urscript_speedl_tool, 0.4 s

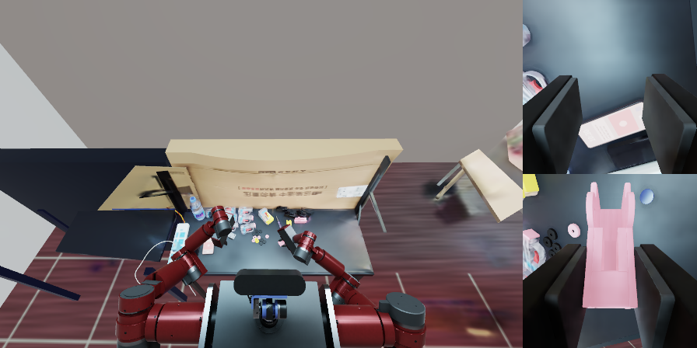R 98 1133 493, -34 89 30, 54 45 -71, 22. L -202 1094 495, 0 100 -1, -36 -1 -93, 35. Camera 1241, -1 76 65, 100 2 0

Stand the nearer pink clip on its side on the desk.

speedl(in_tool([-0.109, 0.020, 0.066, -0.19, -0.93, 1.44]), a=5) # right
rq_move(255) # right
speedl(in_tool([0.000, 0.000, 0.000, 0.00, 0.00, 0.00]), a=5) # left
rq_move(143) # left
